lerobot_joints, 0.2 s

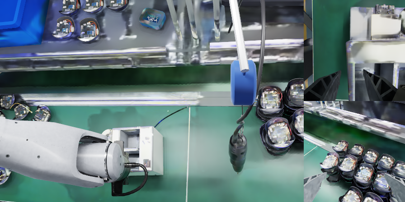R joints -3 41 -3 -98 61 10 63, 256 -506 301, 73 39 -56, 48 -88 2, 82. L joints -40 -73 49 -134 67 -43 -8, 219 69 138, -1 5 -100, 100 7 -1, 32. Camera 159 -199 966, 30 24 -92, 7 -97 -23
{"right_j1.pos": -3.2, "right_j2.pos": 40.8, "right_j3.pos": -2.7, "right_j4.pos": -97.8, "right_j5.pos": 61.2, "right_j6.pos": 9.7, "right_j7.pos": 63.1, "right_grip.pos": 99, "left_j1.pos": -40.0, "left_j2.pos": -73.4, "left_j3.pos": 48.8, "left_j4.pos": -134.0, "left_j5.pos": 66.5, "left_j6.pos": -43.0, "left_j7.pos": -7.6, "left_grip.pos": 39}

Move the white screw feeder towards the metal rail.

{"right_j1.pos": -3.2, "right_j2.pos": 40.8, "right_j3.pos": -2.7, "right_j4.pos": -97.8, "right_j5.pos": 61.2, "right_j6.pos": 9.7, "right_j7.pos": 63.1, "right_grip.pos": 99, "left_j1.pos": -37.6, "left_j2.pos": -75.0, "left_j3.pos": 50.3, "left_j4.pos": -133.2, "left_j5.pos": 67.0, "left_j6.pos": -41.3, "left_j7.pos": -9.5, "left_grip.pos": 38}
